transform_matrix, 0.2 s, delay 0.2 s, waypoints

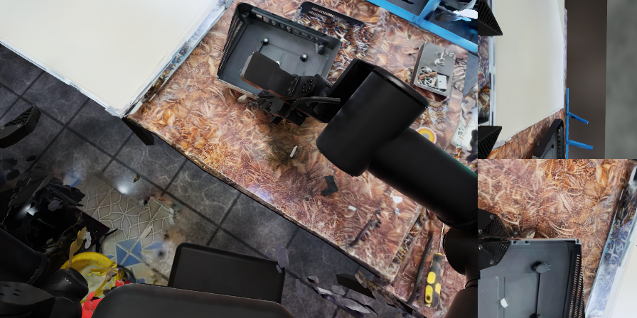R 500 -12 67, 36 41 -84, 93 -24 28, 3. L 373 450 161, 89 -36 -29, -37 -93 1, 103. Camera 180 -21 684, 27 6 -96, 21 -98 0
right matrix: 0.085 0.929 0.361 0.500 0.879 -0.240 0.411 -0.012 0.468 0.282 -0.837 0.067; gripper: 0.003
left matrix: 0.273 -0.371 0.888 0.373 -0.098 -0.929 -0.358 0.450 0.957 0.011 -0.289 0.161; gripper: 0.103

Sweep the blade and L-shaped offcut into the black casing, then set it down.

right matrix: 0.086 0.923 0.375 0.504 0.876 -0.249 0.413 -0.011 0.474 0.293 -0.830 0.072; gripper: 0.000
